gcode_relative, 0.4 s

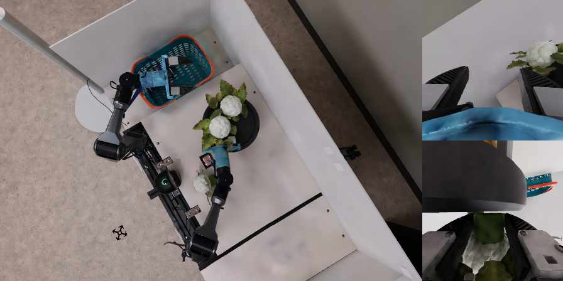R 348 116 339, 40 81 -42, -90 44 0, 57. L 351 344 498, 92 -32 -21, -38 -81 -45, 77. Camera 226 -17 1597, 6 9 -99, 86 -51 0

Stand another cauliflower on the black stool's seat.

T1 G91 G1 X0.5 Y0.1 Z-0.1 A-0.3 B-0.1 C0.3 S84.7
T2 G91 G1 X0.0 Y0.0 Z0.0 A0.0 B0.0 C0.0 S77.1
